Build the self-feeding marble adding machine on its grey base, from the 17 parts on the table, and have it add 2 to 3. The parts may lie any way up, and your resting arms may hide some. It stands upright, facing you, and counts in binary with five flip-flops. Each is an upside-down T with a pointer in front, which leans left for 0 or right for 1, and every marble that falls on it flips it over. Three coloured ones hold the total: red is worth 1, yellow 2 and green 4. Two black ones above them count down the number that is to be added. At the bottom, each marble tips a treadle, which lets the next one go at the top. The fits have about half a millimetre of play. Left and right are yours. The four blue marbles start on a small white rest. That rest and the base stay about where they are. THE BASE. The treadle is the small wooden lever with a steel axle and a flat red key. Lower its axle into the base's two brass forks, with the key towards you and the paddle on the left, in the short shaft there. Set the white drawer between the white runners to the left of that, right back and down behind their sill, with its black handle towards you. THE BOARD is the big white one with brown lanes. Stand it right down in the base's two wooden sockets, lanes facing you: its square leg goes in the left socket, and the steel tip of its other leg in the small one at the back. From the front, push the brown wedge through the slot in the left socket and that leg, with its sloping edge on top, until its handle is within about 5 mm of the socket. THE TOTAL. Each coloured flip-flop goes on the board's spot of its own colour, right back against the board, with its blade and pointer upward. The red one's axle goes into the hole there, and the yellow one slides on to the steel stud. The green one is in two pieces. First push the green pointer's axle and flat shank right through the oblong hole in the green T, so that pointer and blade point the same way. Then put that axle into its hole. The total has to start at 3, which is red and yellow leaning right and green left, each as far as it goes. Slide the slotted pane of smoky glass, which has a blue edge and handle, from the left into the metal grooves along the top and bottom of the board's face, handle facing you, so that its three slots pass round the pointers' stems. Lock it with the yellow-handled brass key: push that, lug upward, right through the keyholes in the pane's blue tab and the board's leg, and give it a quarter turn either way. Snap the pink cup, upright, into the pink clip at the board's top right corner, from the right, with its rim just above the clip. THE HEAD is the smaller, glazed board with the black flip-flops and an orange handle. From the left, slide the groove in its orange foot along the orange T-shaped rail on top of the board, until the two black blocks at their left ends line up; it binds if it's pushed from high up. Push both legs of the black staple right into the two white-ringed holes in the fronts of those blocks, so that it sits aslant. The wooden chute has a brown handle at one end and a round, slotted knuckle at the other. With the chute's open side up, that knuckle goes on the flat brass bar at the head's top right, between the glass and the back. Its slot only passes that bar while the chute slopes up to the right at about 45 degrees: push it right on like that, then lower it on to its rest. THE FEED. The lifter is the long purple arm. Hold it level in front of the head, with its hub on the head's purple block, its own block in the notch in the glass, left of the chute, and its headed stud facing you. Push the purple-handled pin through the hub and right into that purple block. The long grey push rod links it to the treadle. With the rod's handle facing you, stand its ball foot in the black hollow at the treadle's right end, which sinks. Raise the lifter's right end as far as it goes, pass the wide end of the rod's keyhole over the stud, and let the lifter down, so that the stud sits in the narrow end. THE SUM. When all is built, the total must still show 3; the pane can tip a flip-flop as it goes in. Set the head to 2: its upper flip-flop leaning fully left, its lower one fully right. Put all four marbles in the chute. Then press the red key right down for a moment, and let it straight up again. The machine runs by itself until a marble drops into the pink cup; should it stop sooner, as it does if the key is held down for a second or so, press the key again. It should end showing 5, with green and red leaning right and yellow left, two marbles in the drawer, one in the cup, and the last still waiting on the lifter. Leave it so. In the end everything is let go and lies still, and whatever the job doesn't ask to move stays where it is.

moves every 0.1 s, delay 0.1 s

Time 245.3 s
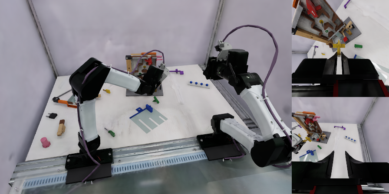C540 R572615438478523595597499523039 L500648455506539592581552473011

L496475526514482478490
L498477519512487482490
L498477517511488483490
L497478515511489484490
L497479516511488484490
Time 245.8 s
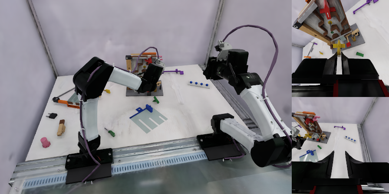C540 R572615438478523595597499523039 L498646460498533594590542487011

L497481516511489485490
L497481516510489485490
L496481515510489485490
L497480513509490486490
L498482510509492488490
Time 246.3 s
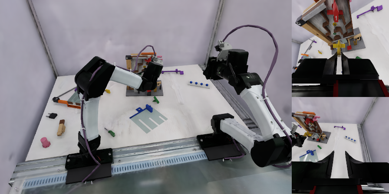C540 R572615438478523595597499523039 L497645463493530595593535495011

L499484508508494491490
L499486507507495492490
L500486507507496493490
L500486507507496493490
L500487506507496494490
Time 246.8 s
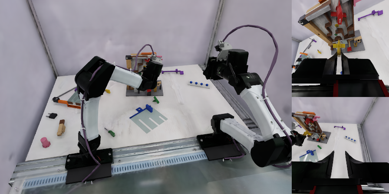C540 R572615438478523595597499523039 L497643464491528596595531500011

L501489505505497495490
L501492504504499496490
L501495502
hold
hold
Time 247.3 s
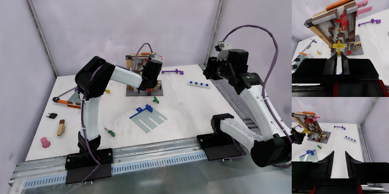C540 R572615438478523595597499523039 L497640465490523597596526504011

L500502498
L500503498
L500503498
L500503498
L500503498
L500503498
L500503498
L500503498
L500503498
L499502498
L500501499
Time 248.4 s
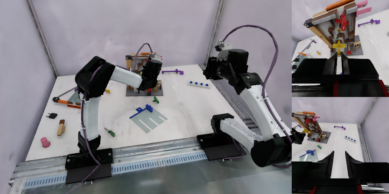C540 R572615438478523595597499523039 L497641465490523597597526503011

hold
hold
hold
L499499503
L499499506
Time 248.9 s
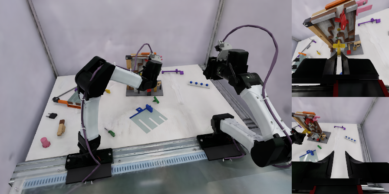C540 R572615438478523595597499523039 L497641465490524597596526503011

L500498507
L499498509
L500498512500499501490
L501498512
L502498511
